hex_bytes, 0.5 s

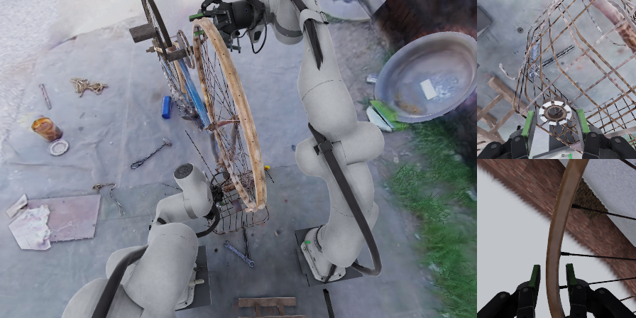R -124 442 663, -93 0 -37, 26 69 -67, 37. L -86 1043 291, 27 95 -12, 39 0 92, 55. Camera 1447, 0 89 46, 100 0 0

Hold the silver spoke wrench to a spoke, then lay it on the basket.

7F07F46BA7FF80480F7D18077FF6B58008008004FD
